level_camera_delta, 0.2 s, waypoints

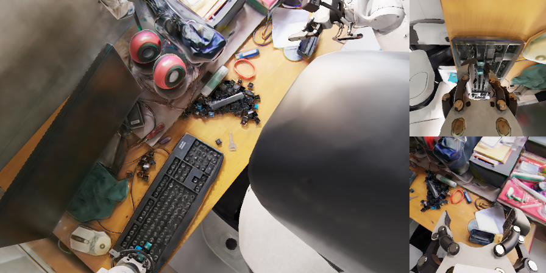R 245 841 468, -80 57 18, 21 -1 98, 120. L -187 962 -210, 5 100 7, -86 0 51, 16. Camera 1008, 0 99 15, 100 0 0

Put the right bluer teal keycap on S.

L510480512501503501511
